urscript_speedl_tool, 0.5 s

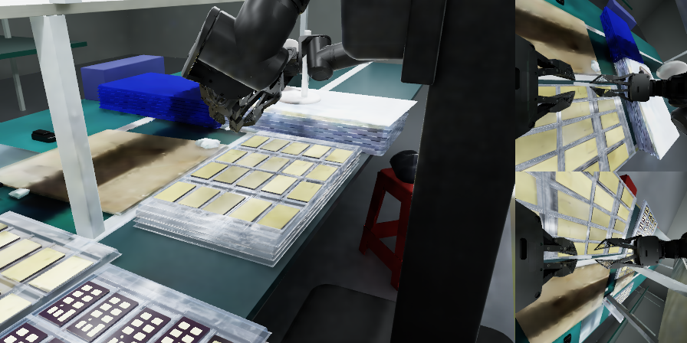R -54 373 1247, -60 59 -54, -79 -36 49, 9. L -80 360 1180, 3 71 70, 83 38 -42, 29. Camera 516, 0 39 92, 100 0 0

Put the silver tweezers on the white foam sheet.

speedl(in_tool([-0.113, -0.031, -0.221, -0.59, -0.22, 0.80]), a=5) # right
rq_move(255) # right
speedl(in_tool([-0.101, 0.082, -0.133, 0.37, -0.25, -0.80]), a=5) # left
rq_move(107) # left
